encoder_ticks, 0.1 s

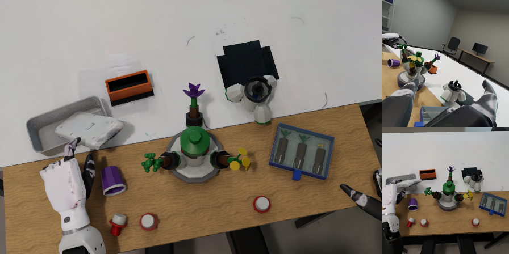R joints 16 -37 -8 -43 25 14 -18, 341 -283 220, 67 74 5, 69 -65 33, 92, tips 1 72 171, 2 176 175, -12 94 122, -29 102 125, -46 105 121. L joints -12 -3 19 -16 66 -4 -9, 482 247 135, 81 -31 -50, 58 29 76, 38, tips -3 102 158, -3 163 162, 11 110 106, 31 106 108, 49 108 108. Camera 181 63 1005, 34 -5 -94, -15 -99 0
2227,1624,1960,1557,2328,2212,1844,92,1,72,171,2,176,175,-12,94,122,-29,102,125,-46,105,121,1912,2017,2267,1871,2801,2002,1947,38,-3,102,158,-3,163,162,11,110,106,31,106,108,49,108,108

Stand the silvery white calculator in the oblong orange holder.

2227,1624,1960,1557,2328,2212,1844,92,1,72,171,2,176,175,-12,94,122,-29,102,125,-46,105,121,1907,2023,2254,1917,2804,1999,1994,43,-3,103,158,-3,163,162,11,110,106,31,106,108,49,108,108
